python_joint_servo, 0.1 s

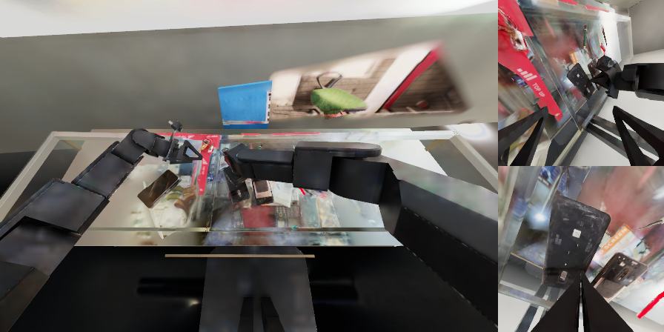R joints -49 1 92 -69 -63 -37 72, 495 64 37, -1 -1 -100, 59 -81 0, 1. L joints 24 -40 -31 74 91 -18 -74, 534 232 134, 2 -75 -66, -33 -63 70, 99. Torso joints 20. Base. Camera 217 23 611, 51 2 -86, 0 -100 -2
right.servo_j([-0.851, 0.020, 1.601, -1.207, -1.096, -0.637, 1.249])
right.gripper.move(0.001)
left.servo_j([0.421, -0.699, -0.534, 1.284, 1.580, -0.308, -1.289])
left.gripper.move(0.099)
torso.move(0.020)
base.move(0.000, 0.000, 0.000)

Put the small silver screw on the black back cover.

right.servo_j([-0.882, -0.023, 1.621, -1.129, -1.156, -0.589, 1.213])
right.gripper.move(0.000)
left.gripper.move(0.100)
